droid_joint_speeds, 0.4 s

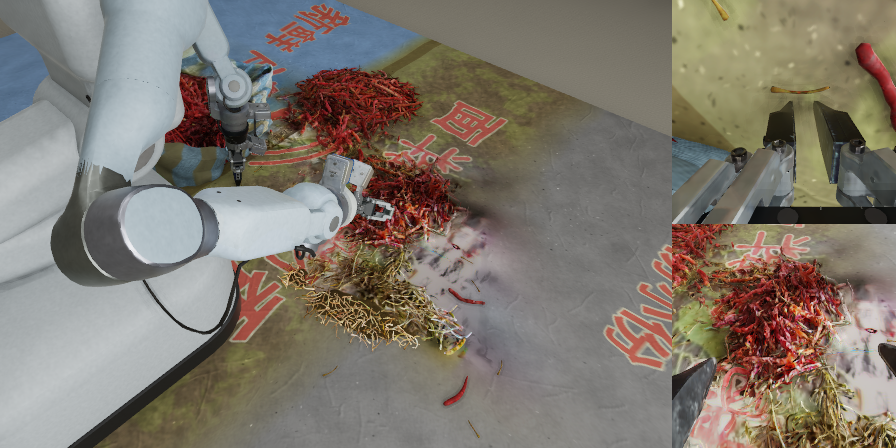R joints -121 49 43 113 32 -1 -7, 297 -338 226, 79 21 -58, 26 -97 0, 101. L joints -4 -72 108 -83 -128 22 -34, 277 114 12, -8 5 -100, -53 -85 -1, 14. Camera -344 -845 990, 51 48 -72, 69 -73 0

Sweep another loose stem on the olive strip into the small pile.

[0.00, 0.00, 0.00, 0.00, 0.00, 0.00, 0.00, 0.00, 0.00, -0.03, -0.04, 0.09, -0.05, 0.04, 0.02, 0.86]
